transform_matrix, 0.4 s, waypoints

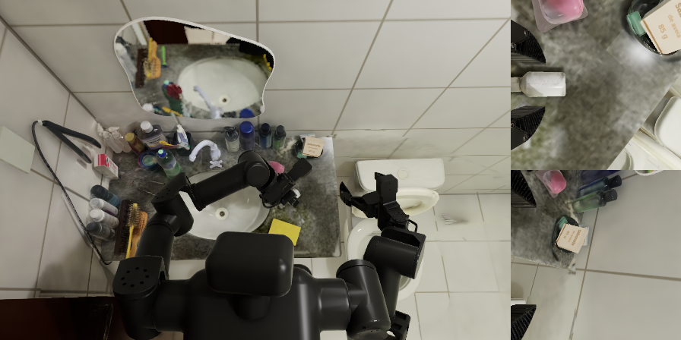R 369 -330 226, 78 22 -59, 27 -96 1, 105. L 359 -131 58, 16 -28 -95, -77 -64 6, 51. Camera 22 -18 1318, 33 1 -94, -1 -100 -1
right matrix: 0.568 0.274 0.776 0.369 0.166 -0.962 0.218 -0.330 0.806 0.005 -0.592 0.226; gripper: 0.105
left matrix: 0.619 -0.770 0.155 0.359 -0.720 -0.635 -0.280 -0.131 0.314 0.061 -0.947 0.058; gripper: 0.051

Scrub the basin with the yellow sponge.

left matrix: 0.619 -0.770 0.155 0.359 -0.717 -0.635 -0.289 -0.129 0.321 0.068 -0.945 0.082; gripper: 0.052
